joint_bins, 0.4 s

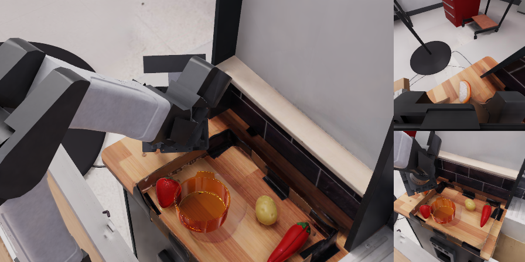R joints 13 87 39 -6 -34 -33, 295 143 27, 36 65 -67, 85 -52 -5, 52. Camera -57 -381 784, 40 52 -76, 79 -61 0

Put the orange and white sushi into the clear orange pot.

133 136 129 139 132 132 184
